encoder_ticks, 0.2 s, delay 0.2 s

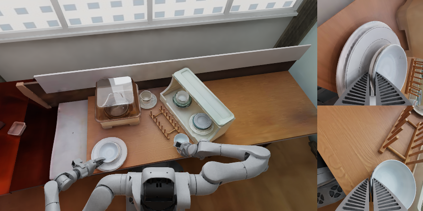R joints 13 -81 -120 -154 65 -56 -28, 354 -163 53, 41 20 -89, 86 -40 31, 6. L joints 133 33 -49 -110 -130 59 21, 256 381 50, 57 -43 -70, 59 -38 72, 10. Camera -164 23 1414, 55 -2 -84, 0 -100 3
2198,1123,683,299,2783,1412,1725,6,3559,2424,1485,799,564,2715,2286,10

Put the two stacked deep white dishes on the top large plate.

2230,1127,642,302,2785,1422,1721,0,3559,2425,1488,802,567,2716,2286,0
